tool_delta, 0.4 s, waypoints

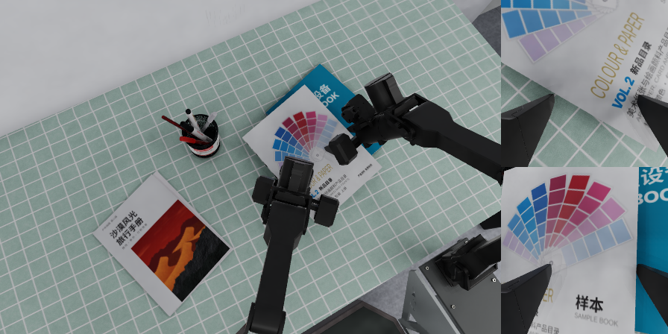R 215 833 308, -48 86 14, 71 29 65, 86. L 112 850 170, 27 90 35, 93 -15 -35, 86. Camera 908, -1 96 27, 100 1 0

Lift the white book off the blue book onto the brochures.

R492467505505500499500 L491500485497501504499
